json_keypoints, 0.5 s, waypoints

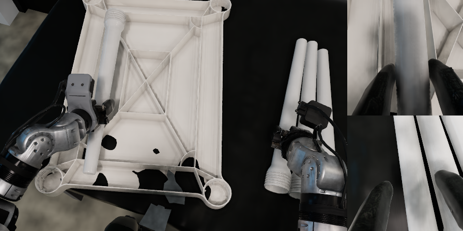R 411 -183 69, 59 3 -80, 4 -100 -1, 47. L 339 233 57, 71 7 -70, 27 -94 19, 32. Camera 89 -38 714, 39 15 -91, 35 -94 0
{"right": {"points": [339.5, -186.6, 165.4, 409.3, -149.4, 69.1, 411.9, -216.4, 68.5]}, "left": {"points": [253.0, 225.1, 141.0, 345.7, 208.8, 62.2, 331.4, 258.2, 52.5]}}

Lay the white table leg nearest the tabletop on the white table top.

{"right": {"points": [340.8, -184.1, 166.9, 410.9, -147.7, 70.7, 414.1, -213.9, 70.8]}, "left": {"points": [250.6, 223.9, 137.4, 338.4, 223.1, 55.0, 333.0, 242.0, 51.5]}}
